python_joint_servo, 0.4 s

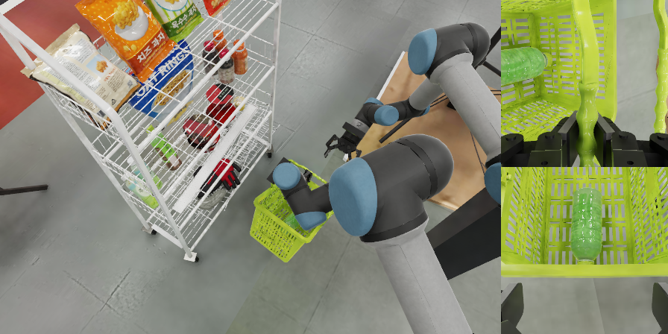R joints -223 -3 82 -124 -45 -144, 540 -323 354, 12 86 -50, 99 -14 0, 85. L joints -211 -25 95 -169 -113 -23, 580 -58 510, -8 -41 -91, -16 -89 42, 8. Camera 437 509 1620, 27 -43 -86, -85 -53 0
right.servo_j([-3.885, -0.059, 1.436, -2.168, -0.778, -2.516])
right.gripper.move(0.085)
left.servo_j([-3.689, -0.434, 1.652, -2.953, -1.978, -0.396])
left.gripper.move(0.008)

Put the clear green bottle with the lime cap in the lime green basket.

left.servo_j([-3.689, -0.268, 1.550, -3.015, -1.978, -0.396])
left.gripper.move(0.000)
